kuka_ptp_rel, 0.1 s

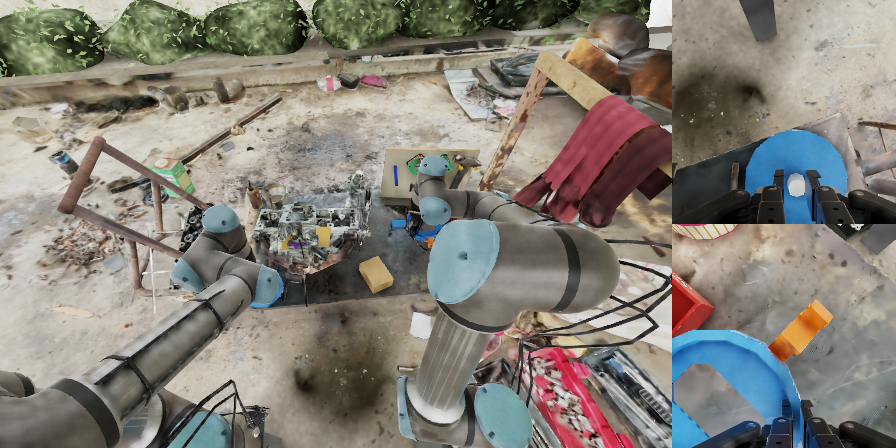R joints 78 -73 107 -124 -90 -52, 566 -290 93, 0 0 -100, -64 77 0, 9. L joints 65 -96 128 -122 -90 -5, 406 263 119, 0 0 -100, 34 94 0, 20. Camera -43 26 924, 63 -4 -77, -8 -100 -2

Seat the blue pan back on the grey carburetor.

R: PTP_REL {A1 0.24, A2 -0.29, A3 -0.63, A4 0.89, A5 0.00, A6 -0.24}
R: GRIP(0.5)
L: GRIP(20.1)
